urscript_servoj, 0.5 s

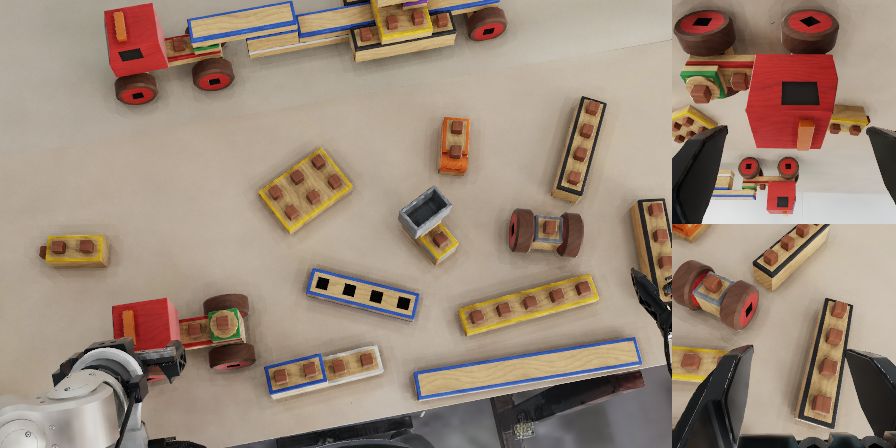R joints -42 -116 89 -4 96 -22 21, 261 -350 101, 76 15 -63, 25 -96 8, 55. L joints -120 111 -101 -37 20 -48 -60, 216 199 142, 39 -2 -92, -2 100 -3, 79. Camera 70 17 929, 31 -3 -95, -10 -100 0
servoj([-0.7335, -2.0242, 1.5588, -0.0646, 1.6747, -0.3829, 0.3721]) # right
rq_move(82) # right
servoj([-2.0977, 1.9319, -1.7695, -0.6374, 0.3499, -0.8331, -1.0399]) # left
rq_move(4) # left

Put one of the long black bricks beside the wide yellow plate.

servoj([-0.6382, -1.9111, 1.7568, -0.0931, 1.8500, -0.7197, 0.2389]) # right
rq_move(79) # right
rq_move(3) # left
